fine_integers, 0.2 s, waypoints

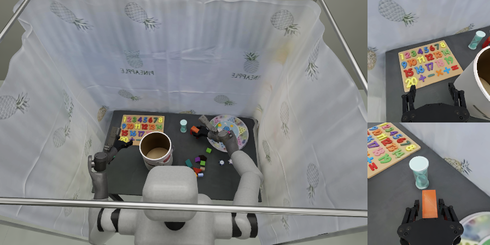R 629 -85 69, 51 64 -58, 79 -62 0, 44. L 471 329 211, 79 -20 -58, -25 -97 -1, 72. Camera -121 -33 1366, 53 2 -85, 4 -100 0
62861,-8456,6936,-22307,-10883,-11588,4417,47084,32911,21092,26780,-3450,13862,7240

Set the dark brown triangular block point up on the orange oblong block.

62820,-8545,6929,-22312,-10902,-11584,4492,47084,32911,21092,26780,-3450,13862,7240
